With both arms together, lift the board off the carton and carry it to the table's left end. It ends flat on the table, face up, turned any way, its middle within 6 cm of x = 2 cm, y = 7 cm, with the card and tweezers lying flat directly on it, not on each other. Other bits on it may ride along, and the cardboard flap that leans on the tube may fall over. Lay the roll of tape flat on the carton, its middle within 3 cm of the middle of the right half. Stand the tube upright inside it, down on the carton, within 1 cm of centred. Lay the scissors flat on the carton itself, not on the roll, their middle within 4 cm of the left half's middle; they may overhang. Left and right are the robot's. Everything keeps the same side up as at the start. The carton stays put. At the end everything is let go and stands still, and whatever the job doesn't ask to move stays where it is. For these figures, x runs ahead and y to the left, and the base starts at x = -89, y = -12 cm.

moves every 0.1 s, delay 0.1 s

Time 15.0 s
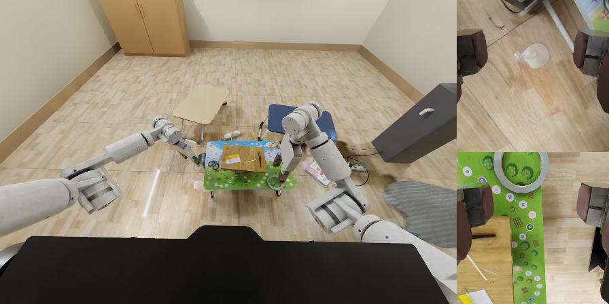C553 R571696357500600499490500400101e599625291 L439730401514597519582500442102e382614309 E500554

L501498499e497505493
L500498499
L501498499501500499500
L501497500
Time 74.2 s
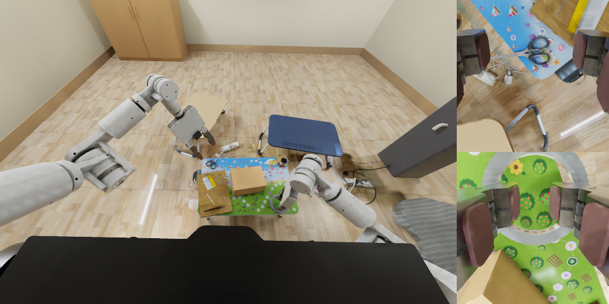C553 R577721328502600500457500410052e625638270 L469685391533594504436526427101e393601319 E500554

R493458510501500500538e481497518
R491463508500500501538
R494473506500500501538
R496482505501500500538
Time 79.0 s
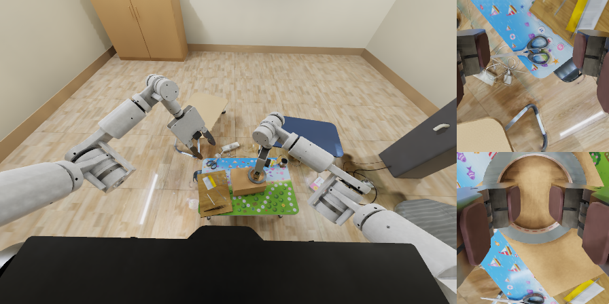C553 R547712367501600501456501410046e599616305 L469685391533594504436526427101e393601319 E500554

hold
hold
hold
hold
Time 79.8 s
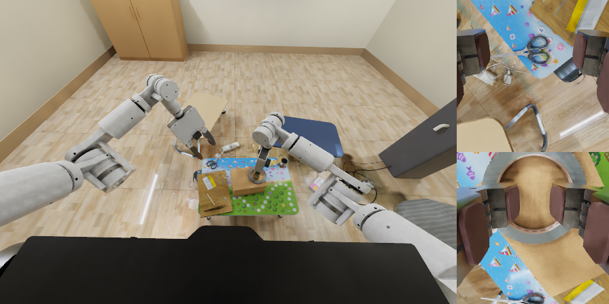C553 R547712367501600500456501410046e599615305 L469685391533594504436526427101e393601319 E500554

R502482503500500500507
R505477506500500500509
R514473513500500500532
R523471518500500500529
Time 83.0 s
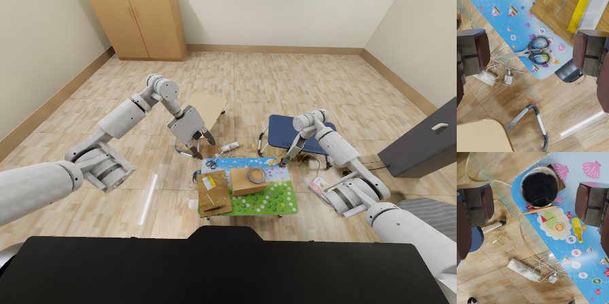C553 R601721405500598518444515418101e614617304 L469685391533594504436526427101e393601319 E500554

R500513499
R500513499
R500513499
R500512500
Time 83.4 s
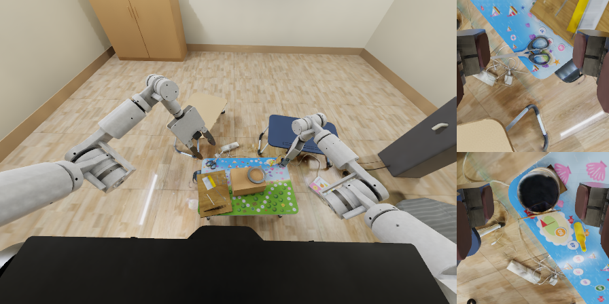C553 R601726405500598518444515418101e613618303 L469685391533594504436526427101e393601319 E500554

R500512499
R500511500
R500509500
R500506499
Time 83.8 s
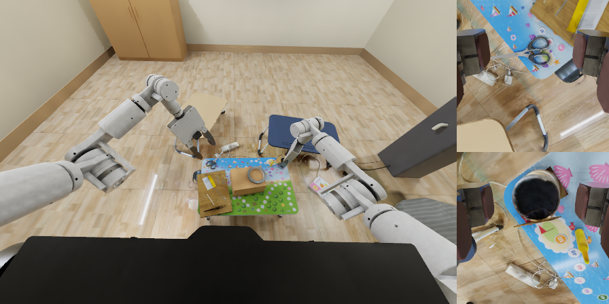C553 R602732405500598518444515418101e611618303 L469685391533594504436526427101e393601319 E500554

R500504499
R500502500
R500501500500500500460
R500500500500500500460
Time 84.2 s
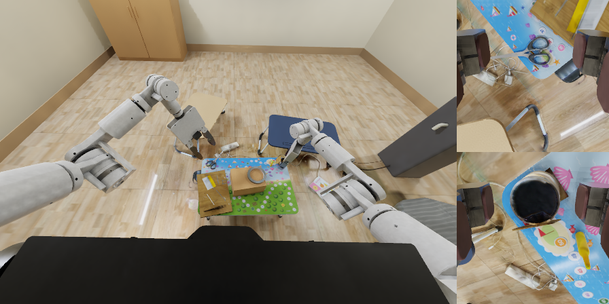C553 R602733405500598518444515418061e611618303 L469685391533594504436526427101e393601319 E500554

R500500500500500500477
R500500500500500500482
hold
R500500500500500500505
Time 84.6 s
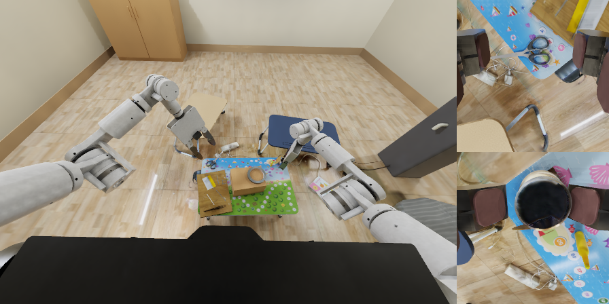C553 R601733405500598518444515418042e611618303 L469685391533594504436526427101e393601319 E500554

hold
hold
R501498499
R502497499
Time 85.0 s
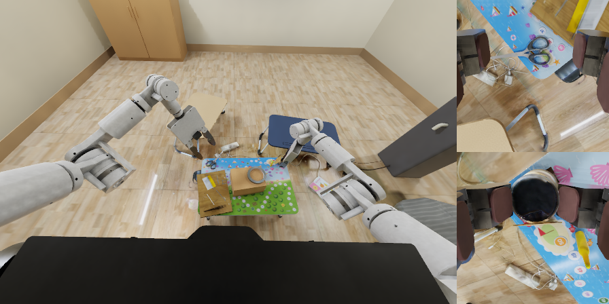C553 R601733405500598518444515418041e611618303 L469685391533594504436526427101e393601319 E500554

R503494498
R503490498
R504481498
R504474498
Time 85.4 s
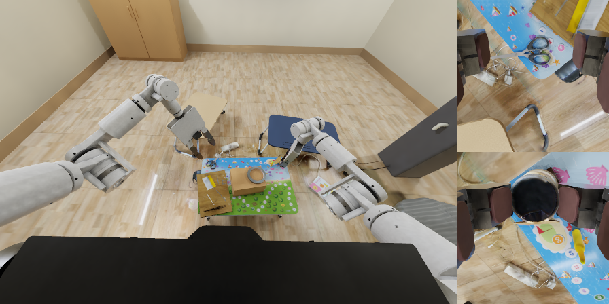C553 R602728404500598518445515418041e613618302 L469685391533594504436526427101e393601319 E500554

R503466500
R502461500
R498460500
R495461498
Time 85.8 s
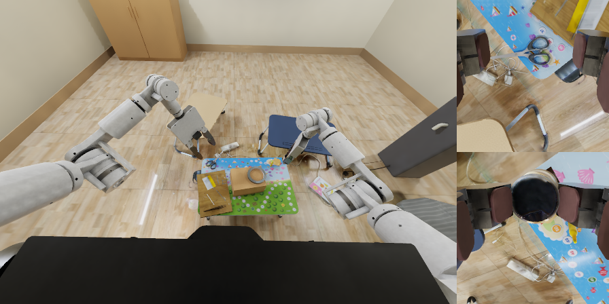C553 R603714402500598518445515418041e616617303 L469685391533594504436526427101e393601319 E500554

R487464496
R481466494
R479472493
R479477494
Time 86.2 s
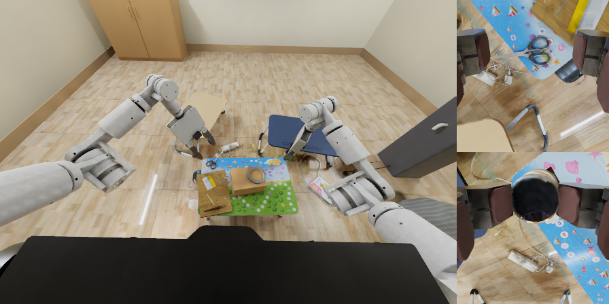C553 R598701400500598518444515418041e616616304 L469685391533594504436526427101e393601319 E500554

R485485495
R490490497
R495496499
R498499500
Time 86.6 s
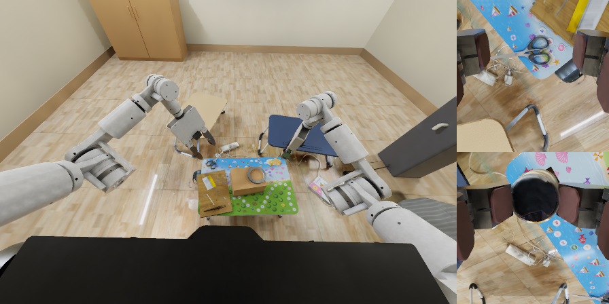C553 R592696398500598518444515418041e614616304 L469685391533594504436526427101e393601319 E500554

hold
hold
R494500498e498499500
R478500492500501499500e495502498
R458502481e491506495
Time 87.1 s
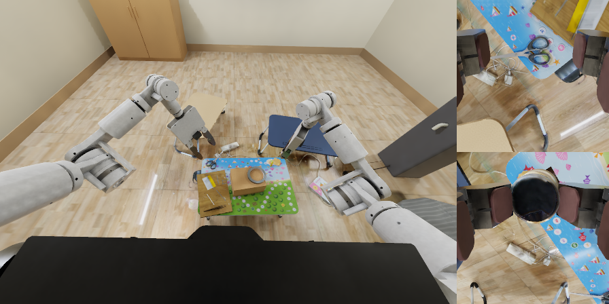C553 R590695398500598518444515419041e613616304 L469685392533594504436526427101e393601319 E500554

R440506469501500499500e488510491
R430509457e487513489
R428512448e487512488
R434512445500497501500e488511489
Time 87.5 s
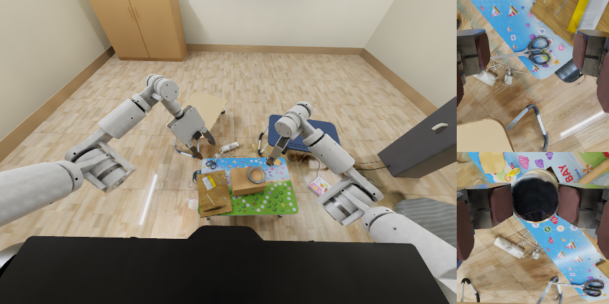C553 R565698384501598519442517420041e609619301 L469685392533594504436526427101e393601319 E500554

R448510451499497501500e490510490
R469507467e493505494
R488503486e497502498
R498500497
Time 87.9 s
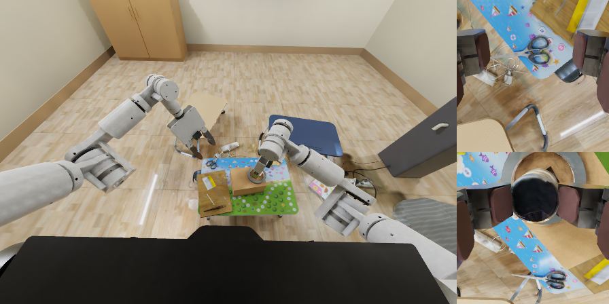C553 R545702367500598518445515418041e605623298 L469685391533594504436526427101e393601319 E500554

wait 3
R501501500
R501503500
R502506500
R502508500
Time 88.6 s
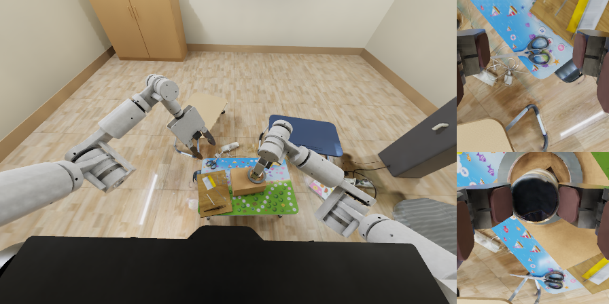C553 R545702367499598519444515418041e605623298 L469685392533594504436526427101e393601319 E500554

R502509500
R501509500
R501508500
R500506500
